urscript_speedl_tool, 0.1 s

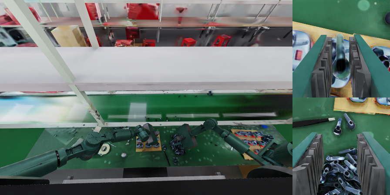R 229 816 233, -49 87 -8, -17 0 99, 25. L 97 877 295, 48 87 12, 27 -1 -96, 13. Base. Camera 955, 1 76 64, 100 -1 0

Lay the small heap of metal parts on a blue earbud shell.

speedl(in_tool([-0.003, 0.000, 0.005, 0.00, 0.00, 0.00]), a=5) # right
rq_move(174) # right
speedl(in_tool([-0.014, -0.013, 0.012, 0.00, 0.00, 0.00]), a=5) # left
rq_move(227) # left
set_base([0.000, 0.000, 0.00])
